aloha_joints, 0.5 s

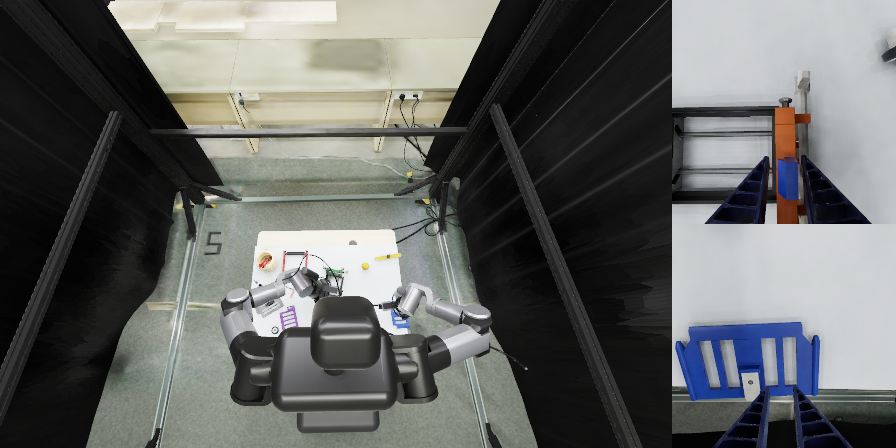R joints -32 -72 71 -109 -48 54 -126, 218 -333 55, 0 1 -100, 100 7 0, 21. L joints -46 39 -71 -88 70 46 138, 271 15 64, -9 -49 -87, -98 19 0, 27. Camera 40 -1 1440, 42 -1 -91, -2 -100 1
[-0.807, 0.676, -1.242, -1.543, 1.229, 0.811, 2.412, 0.26, -0.555, -1.256, 1.240, -1.896, -0.831, 0.942, -2.193, 0.20]

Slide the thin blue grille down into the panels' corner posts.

[-0.807, 0.676, -1.242, -1.543, 1.229, 0.811, 2.412, 0.27, -0.544, -1.230, 1.249, -1.852, -0.817, 0.921, -2.205, 0.19]
